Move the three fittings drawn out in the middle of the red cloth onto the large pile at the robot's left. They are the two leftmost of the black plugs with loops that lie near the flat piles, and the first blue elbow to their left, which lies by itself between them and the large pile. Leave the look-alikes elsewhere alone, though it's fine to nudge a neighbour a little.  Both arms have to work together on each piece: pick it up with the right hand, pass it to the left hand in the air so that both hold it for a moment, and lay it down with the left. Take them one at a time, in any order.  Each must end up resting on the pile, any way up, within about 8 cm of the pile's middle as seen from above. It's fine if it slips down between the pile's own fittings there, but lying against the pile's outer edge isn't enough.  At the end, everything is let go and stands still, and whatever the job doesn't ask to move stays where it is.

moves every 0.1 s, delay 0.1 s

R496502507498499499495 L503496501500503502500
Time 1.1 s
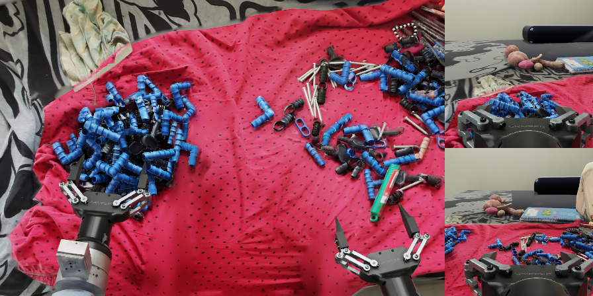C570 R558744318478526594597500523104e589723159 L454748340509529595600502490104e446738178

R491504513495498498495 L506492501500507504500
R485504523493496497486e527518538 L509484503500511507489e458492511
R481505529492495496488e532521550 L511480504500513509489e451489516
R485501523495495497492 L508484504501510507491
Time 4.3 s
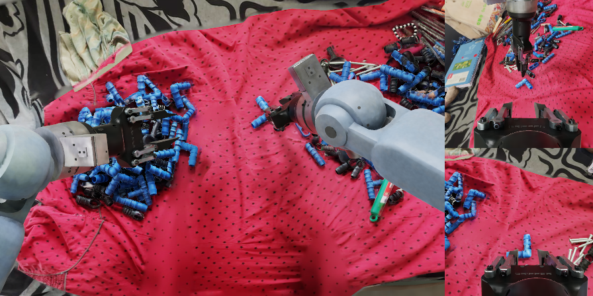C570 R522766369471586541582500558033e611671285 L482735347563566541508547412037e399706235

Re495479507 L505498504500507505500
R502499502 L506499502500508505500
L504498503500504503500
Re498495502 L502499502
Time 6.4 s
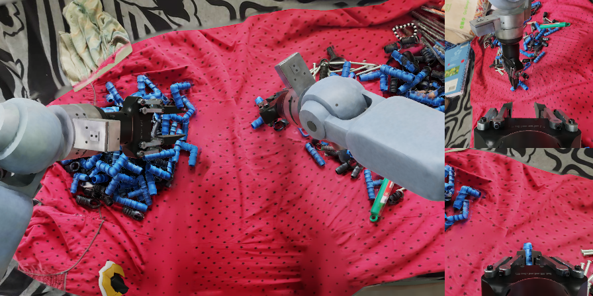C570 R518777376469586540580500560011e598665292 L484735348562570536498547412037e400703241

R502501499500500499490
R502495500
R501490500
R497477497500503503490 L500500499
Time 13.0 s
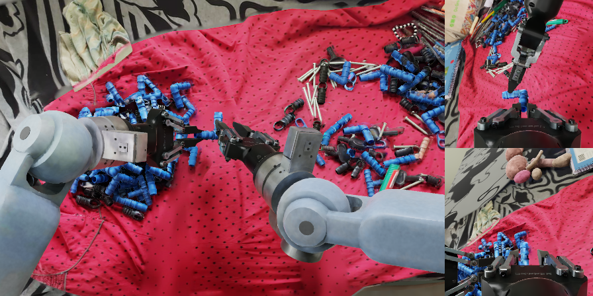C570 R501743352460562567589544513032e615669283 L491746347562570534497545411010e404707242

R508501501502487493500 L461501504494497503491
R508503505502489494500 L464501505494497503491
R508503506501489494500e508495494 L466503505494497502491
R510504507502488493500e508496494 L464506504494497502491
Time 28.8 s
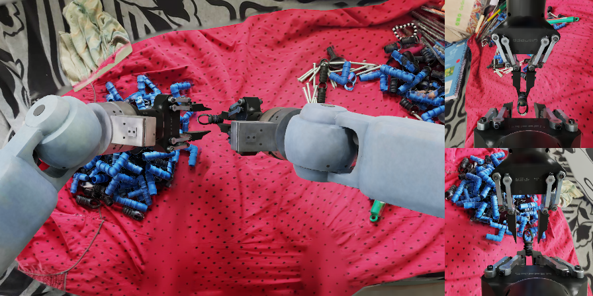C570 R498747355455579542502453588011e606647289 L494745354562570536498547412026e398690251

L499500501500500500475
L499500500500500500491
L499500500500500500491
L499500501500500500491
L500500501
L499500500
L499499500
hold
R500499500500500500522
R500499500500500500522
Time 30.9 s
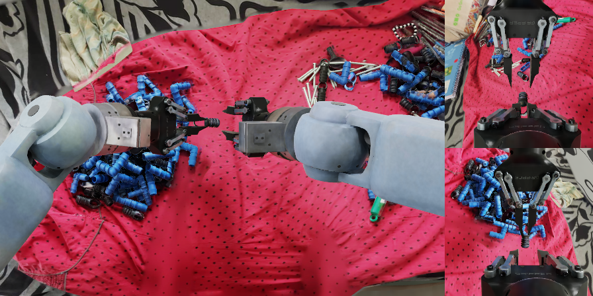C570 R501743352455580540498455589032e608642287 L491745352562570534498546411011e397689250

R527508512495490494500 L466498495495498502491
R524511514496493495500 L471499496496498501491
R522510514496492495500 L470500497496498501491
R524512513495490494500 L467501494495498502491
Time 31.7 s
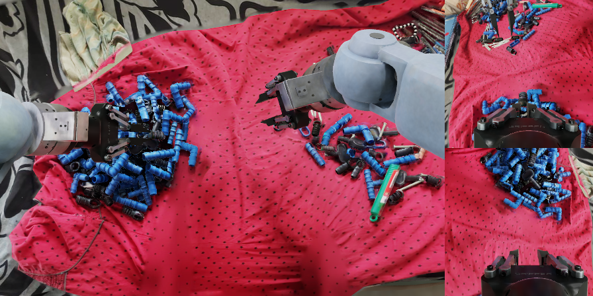C570 R518750360459590514465470589032e601638289 L465747346558578526500532405011e390683242

R522513514496493495500e490515508 L470513496495498502491
R523517512495491495500e486519509 L470515495495498501491
R520517513496492496500 L467517494495497502491
R521517514497493495500 L475515495496498502491
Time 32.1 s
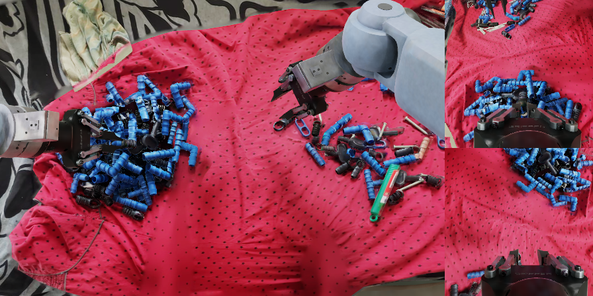C570 R524754364463593505453477585032e596643292 L455751344556580522502526403011e389683240

R520518511496493495500 L484510496497499501491
R517517509497495496500 L489508497
R515514509498496497500 L490507498
R513511506498497497500 L492506498498500500491
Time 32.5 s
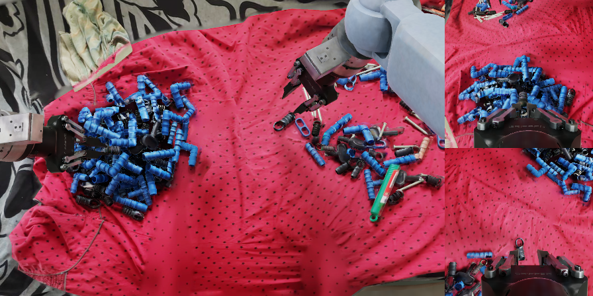C570 R531760368469595497443484581032e588650295 L449754342554581520502523403011e388683239

R510509505498498498500 L496504499
R508508503499498498500 L499502500
R507507503499498498500
R506507502498497498500e493515501
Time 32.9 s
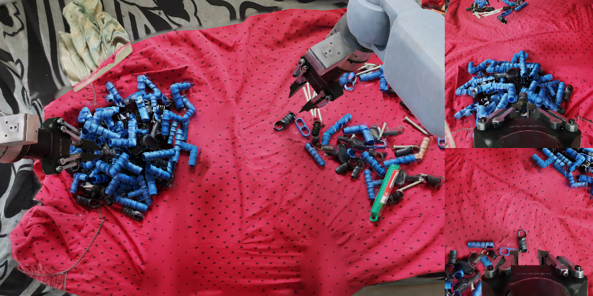C570 R533763369472596494440487579032e584655296 L447756341554582519503521402011e388683239

R507507503498498499500e494516501
R505506503499499500500
R503503502
hold
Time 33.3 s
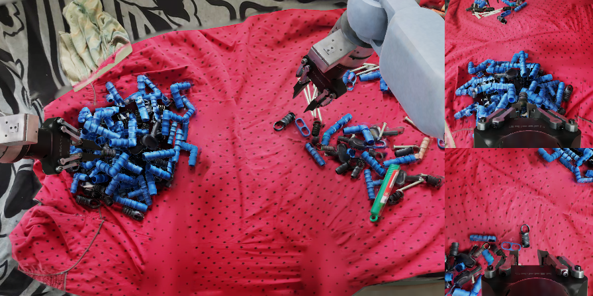C570 R536765371473596492438489578032e582659297 L447755341554582519503521402011e388683239

R500502498
R500502498
R500502498
hold
R501501499
R501501499
R501501499
R501501499
R501501499
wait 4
L500503500
L500506500
L500507500
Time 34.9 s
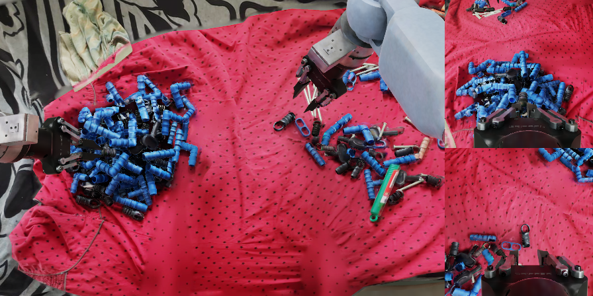C570 R536765370473596492438489578032e581659297 L448756342555582519503521402011e388683240

L500508499
L500508499
L499508499
L499507499
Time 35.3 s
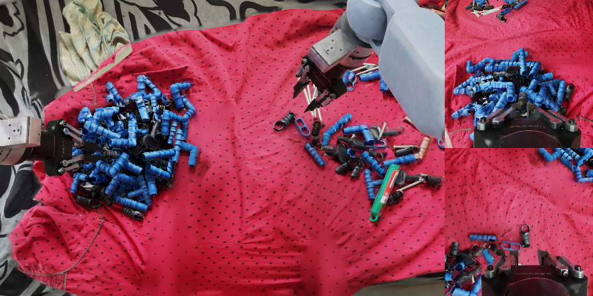C570 R536765370473596492438489578032e581659297 L448759342555582519503521402011e389684240

L499507500
L499506499
L500505499
L500500500
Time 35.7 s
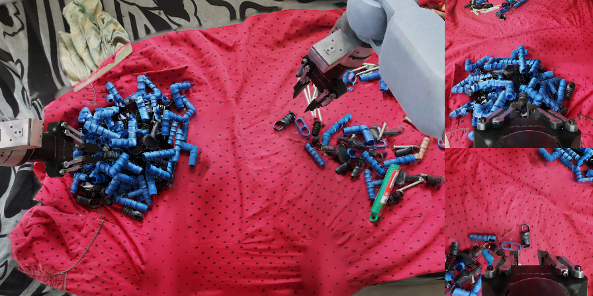C570 R536765370473596492438489578032e581659297 L448760342555581519502521402011e389684240

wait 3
L500501500500500500514
L500501500500500500509
L500500500500500500507
hold
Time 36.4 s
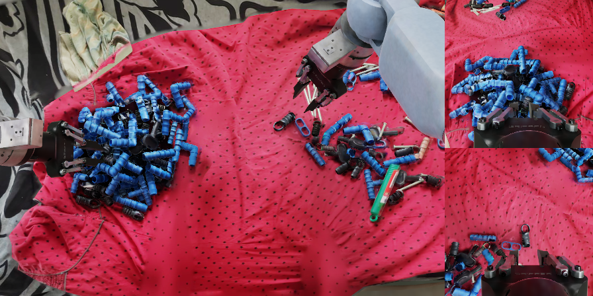C570 R536765370473596492438489578032e581659297 L448760342555582519503521402019e389684240

hold
hold
L498494499
L496489499
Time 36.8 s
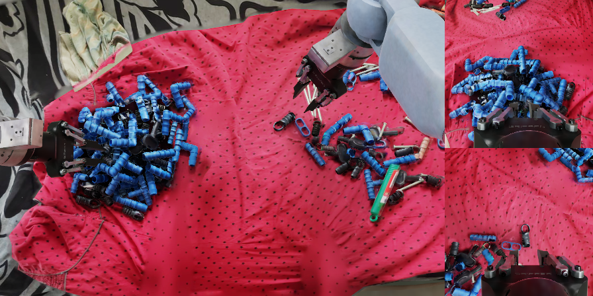C570 R536765370473596492438489578032e581659297 L448760342555582519503521402019e389684240

L493478499
L492470499
L492470500501500500517
L493474500501500500517
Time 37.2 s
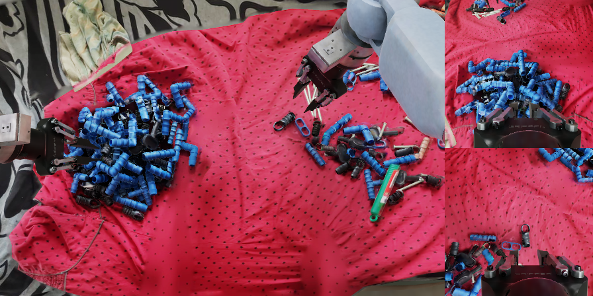C570 R536765370473596492438489578032e581659297 L445751340554582519503521402023e387681238

L497484500501500500513
L499492501
L501498501
hold
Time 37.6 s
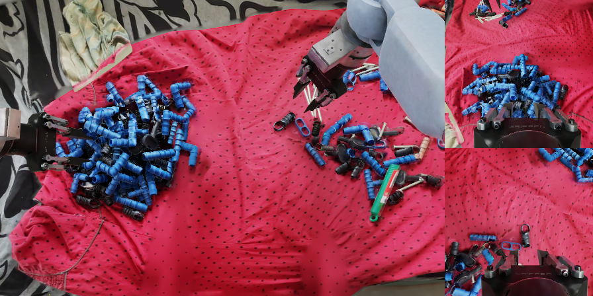C570 R536765370473596492438489578032e581659297 L444748340554582519502521402036e386680237

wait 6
R497507498500499500491
R494515497500498500491
R492521496500498500493
R491522496
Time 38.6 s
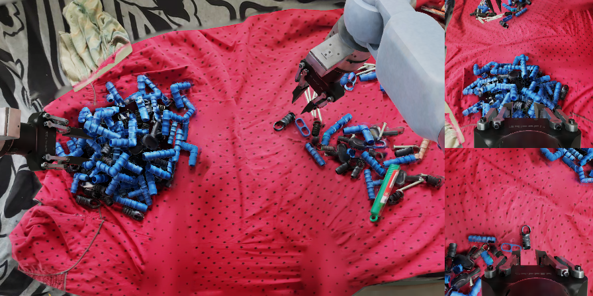C570 R534769370473596491437489577024e580661297 L444747340554582519502521402036e386680237

R495520497
R495518498
R497512499
R498508500 Le498493501
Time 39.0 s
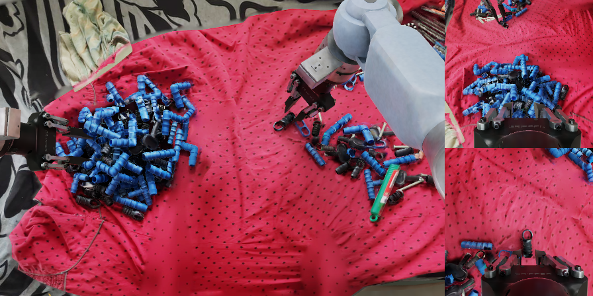C570 R531777368473596491437489577023e577666297 L444747340554582519502521402036e386679237

R500503501500499499477e500508499 Le498493501
R500502500500499499477e501507499 L497501499
R496500500500500501486 L498501499
R499500500500500500490 L498501499
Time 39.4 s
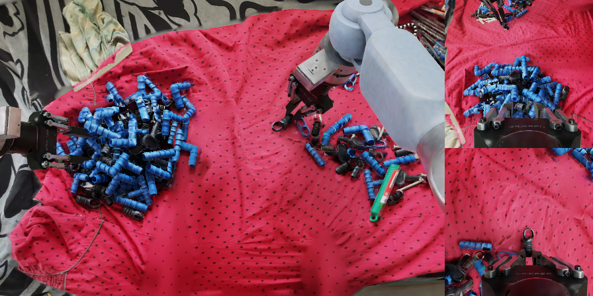C570 R532777368474596491436490576012e577669297 L444747341554582519503522402036e386678238

R500500501500500500490
R500500501500500500490
R499494500
R497489499
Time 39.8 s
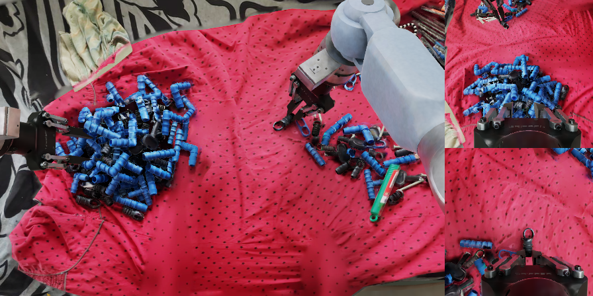C570 R532777368474596490436490576012e579667296 L444747340554582519503522402036e386678238

R492476499502503502490 L507498501501500499500
R487467497503506503490 L515495503502501499500
R489475496502503503490 L513496501
R480480492503505504490 L520493503503501499500
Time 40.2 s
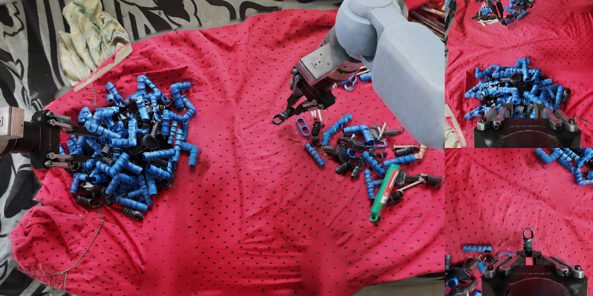C570 R530767368471596495441486579012e587659296 L447746341555581520502523403036e386678238

R475479490505510505490 L528489507506501498500
R479479490504507505490e529486491 L526490504505502498500
R474483487505507506490e527494490 L528494503504502499500
R472486488506512507490 L532494506505502499500
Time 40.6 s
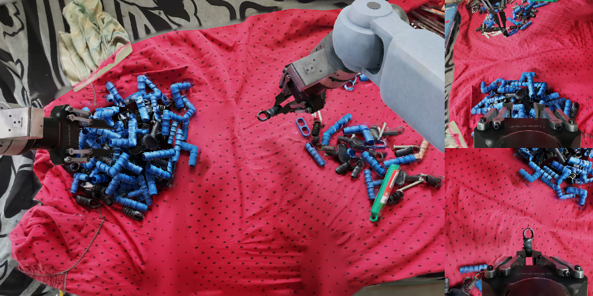C570 R523761366465594505452478585012e595654294 L455743344556579525502529404036e386679239

R479491487503506504490 L527495502503502498500
R476488487504506505490 L526497502504502498500
R474485491507512506490 L530498506506502498500
R480489488504507505490 L526499502503502499500
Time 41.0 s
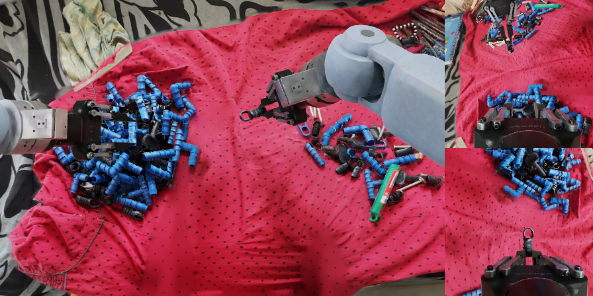C570 R516757363460590517468468589012e603653291 L465741346558576529500535406036e388680241

R476489486503506505490 L526499502503501499500
R478487492505511506490 L528498505505501499500
R479491489504507504490 L526499502503502498500
R482494488503505503490 L520500501502502499500
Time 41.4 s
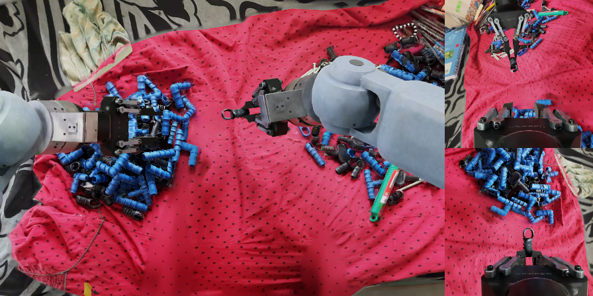C570 R507752359457585529483460590012e608654288 L477740349560573532499541409036e390683244

R485492493503507504490 L518501503503501499500
R485493491503506504490 L520500502503501499500
R487495492502505503490 L516501500502501499500
R489496493501503502490 L513501500
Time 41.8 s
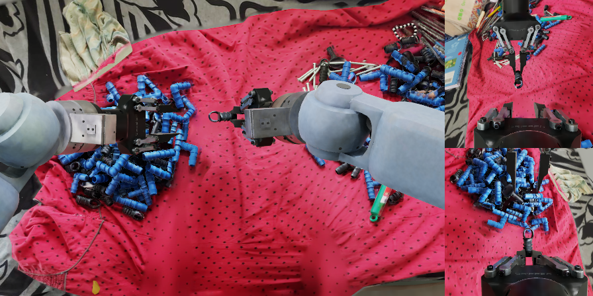C570 R502750357456582536493456590012e609656287 L482739350561571535499545411036e392684245

R492496496502503502490 L511501500501501499500
R493496497502503502490 L510501500
R493498495501502502490e496490502 L509501500501501500500
R493497496501502501490e494486504 L509501500
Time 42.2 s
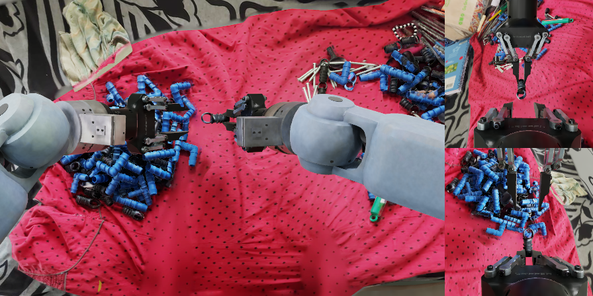C570 R499748356455579540499454589012e610657287 L486739351562570535498546411036e393685247

R494497497502502500490 L510500500502501500500e504508501
R495498497 L507500500e503507500
R497500497 L504500499
Re497492502
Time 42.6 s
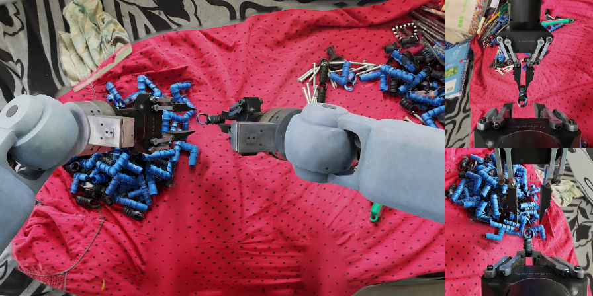C570 R498747355455579543501453588011e608655288 L488740351562570536497548412036e394687247

Re497492502
hold
hold
hold
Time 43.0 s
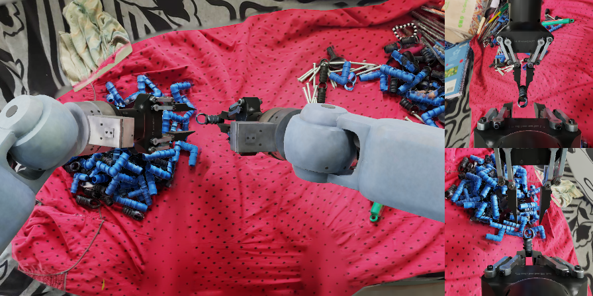C570 R497747355455579543501453588011e608653288 L488740351562569536497548412036e395687248

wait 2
L506505502
L511511505
L513514505
Re494486502 L511515505
Re493482503 L508511504
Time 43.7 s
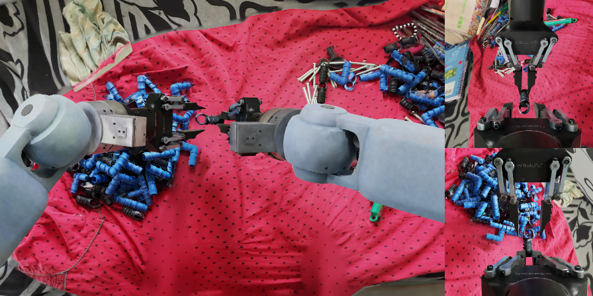C570 R497747355455579542501453588011e608652288 L492743354563569536497548412036e397689250

R502499501 L505508502
R502500501 L501504501499499500465
L500503500499499500465
L499502499500500500475
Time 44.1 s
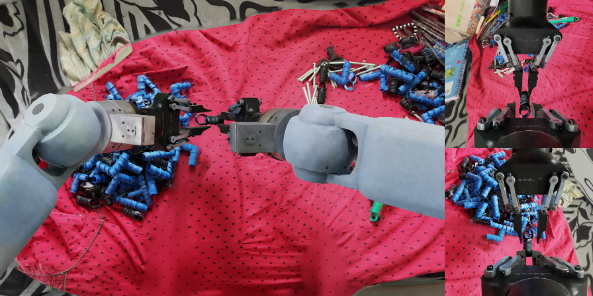C570 R497747355455578543501453588011e606648289 L494745354563569536498548412011e398690251

L499501500500500500490
L499501500500500500490
L499501500500500500490
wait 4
R500500500500500500522
R500500500500500500522
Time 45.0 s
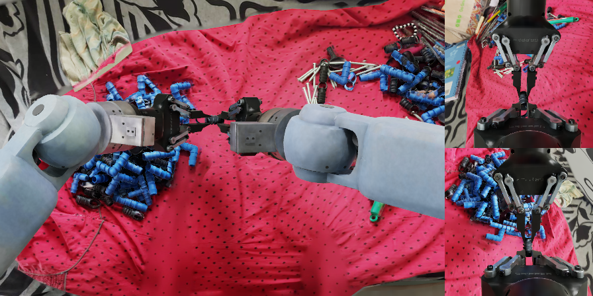C570 R497747355455579543501453588013e606648289 L494745354563569536498548412011e398690251

R500500500500500500518
R500500500500500500506
hold
hold
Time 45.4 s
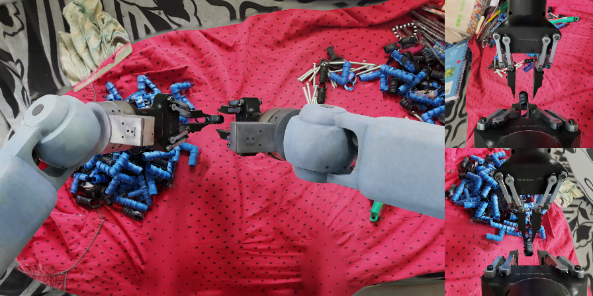C570 R497747355455579542501453588032e607647288 L494745354563569536498548412011e398690251

hold
R504493496 L499498499
R508486493 L498497498
R515481489e514477489 L488496496498499501490
R520479486e517473485 L478496494496499501490
R524486487 L469497495495498502490
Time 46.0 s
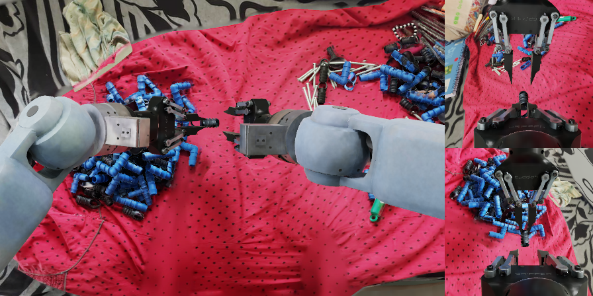C570 R502742352455579542501453588032e610644286 L491746352562571534498545411011e397689250

R523494489 L465498496494498502490
R519499490 L469499497494498502490
R519498491e511488488 L469501498495497502490
R520497491e512486487 L468504496494497502490
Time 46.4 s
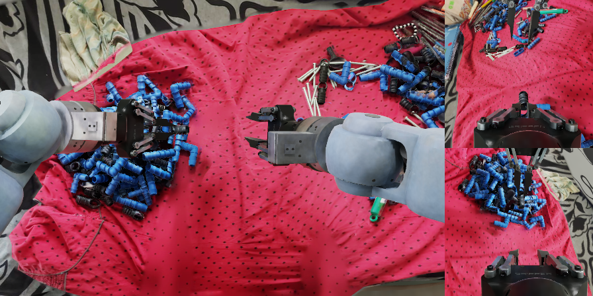C570 R510739348455579542501453588032e617639280 L478746349559575529499537407011e393686246

R520497493 L468506496494498502490
R515498495 L471507497495498502490
R509498496 L475509496495498502490e498502495
R507499497 L478509496496499501490e499503496
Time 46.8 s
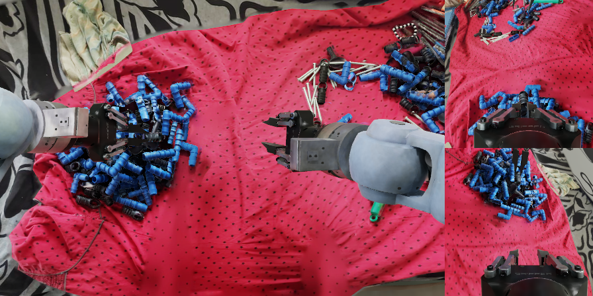C570 R517738345455579542501453588032e622635276 L465750346556579524501528404011e391684244

R506499497e500490497 L483507498497499500490
R505499498e499489498 L485506498497498501490
R503499499 L488505499
L491504499498499501490
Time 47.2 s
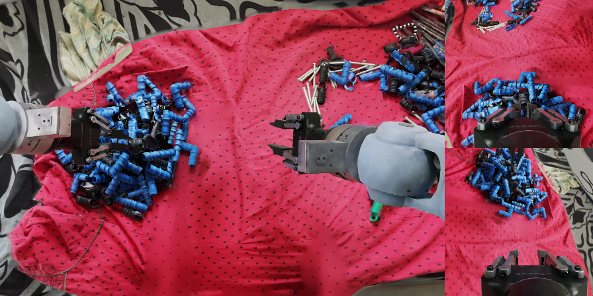C570 R519738345455579542501453588032e622633275 L459752345555580522502525403011e391685243

L492504498
L494503499
Re495492501 L494502499499500500490
Re494490501 L493503498498500500490
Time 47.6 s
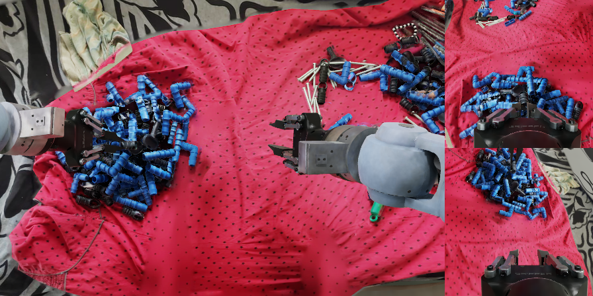C570 R519738345455579542501453588032e622632275 L456754345554581521503523403011e390684243

L494503499
L497501500
hold
hold
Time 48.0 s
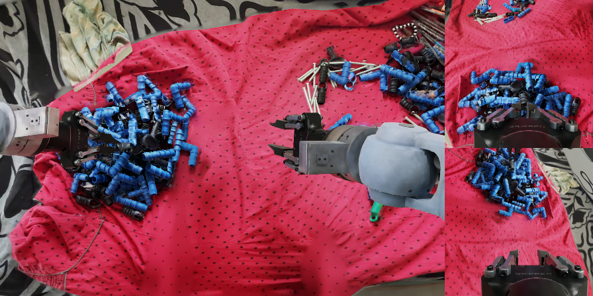C570 R519738345455579542501453588032e621630275 L455754344554582520503522402011e390684243

hold
L501502500
L501505500
L500507500
L501508499
L501508500
L501508500
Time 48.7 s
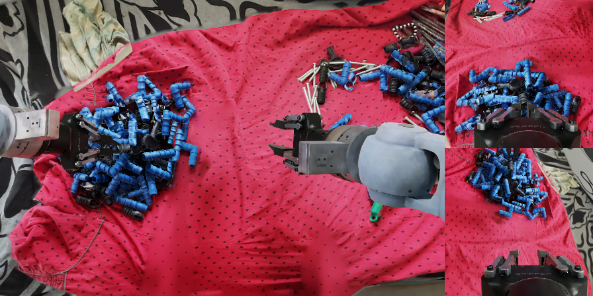C570 R519738345455579542501453588032e621630275 L454757344554582520503522402011e391685242

L501507500
L501507500
L501506500
L501505500
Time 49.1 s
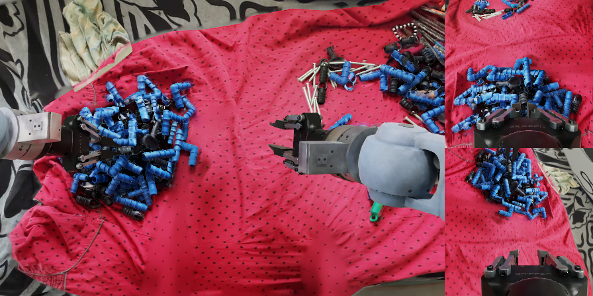C570 R519738345455579542501453588032e621630275 L454759344554582520503522402011e391686243

L501505500
L501505500
L501505500
L500500500
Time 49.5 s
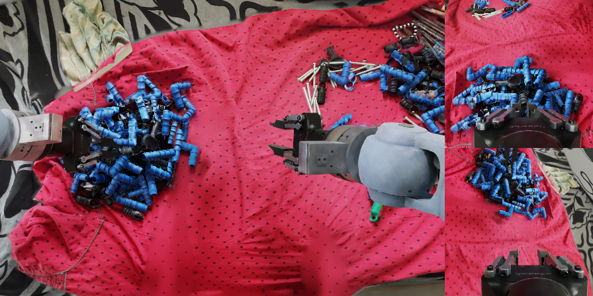C570 R519738345455579542501453588032e621630275 L454760345555581520503522403011e391686243

L500500500
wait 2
L500500500500500500514
L500500500500500500509
L500500500500500500507
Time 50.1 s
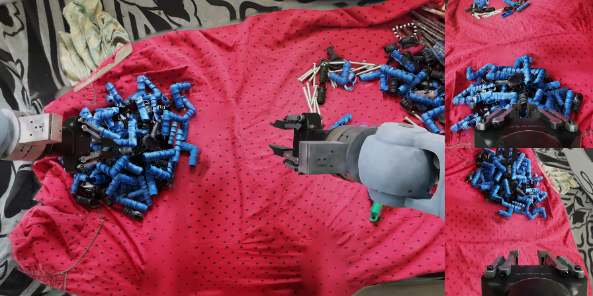C570 R519738345455579542501453588032e621630275 L454760344555581519502522402018e391686243

hold
hold
hold
L499494501
L497489500
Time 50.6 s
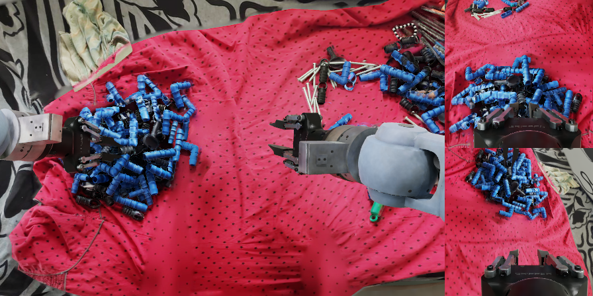C570 R519738345455579542501453588032e621630275 L454760344555581519503522402018e391686243

L493476499
L491465498
L489455498501500500518
L488451497501500500518
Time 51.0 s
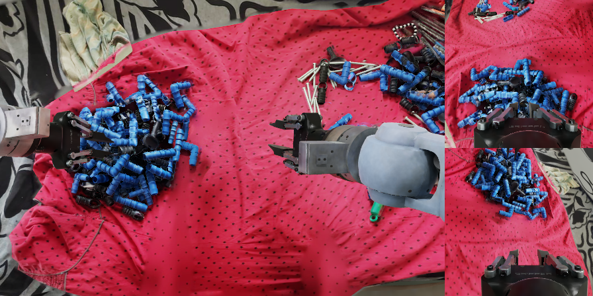C570 R519738345455579542501453588032e621630275 L450749343554582519503521402023e389682241

L489455497501500499513
L491462498
L496480499
L500491500
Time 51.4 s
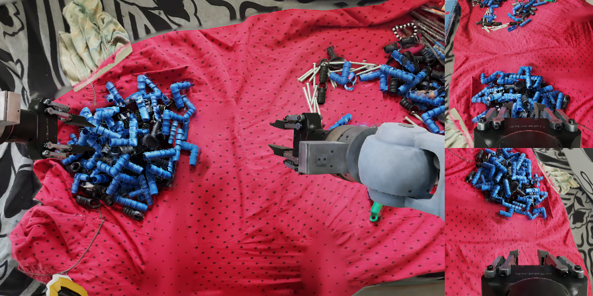C570 R519738345455579542501453588032e621630275 L446735342554581521504522403036e386677239

L502498499
L502499499
L501499499
L501498499
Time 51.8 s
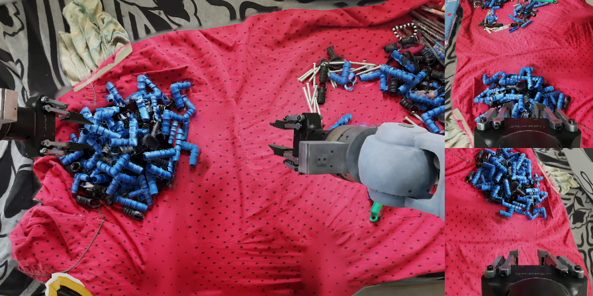C570 R519738345455579542501453588032e621630275 L446735342554581521504522403036e386677239

L501498499
L501499499
L501499499
L501498499
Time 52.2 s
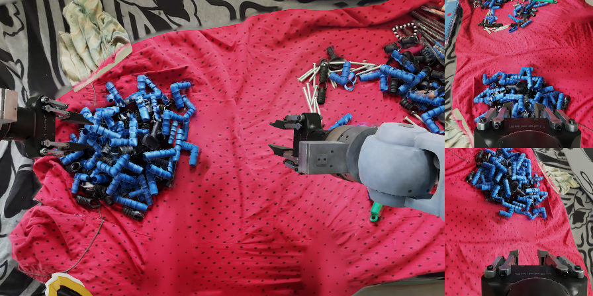C570 R519738345455579542501453588032e621630275 L446735342554581520504522403036e386677239

L501498499
L502499499
L501499499
L501498499
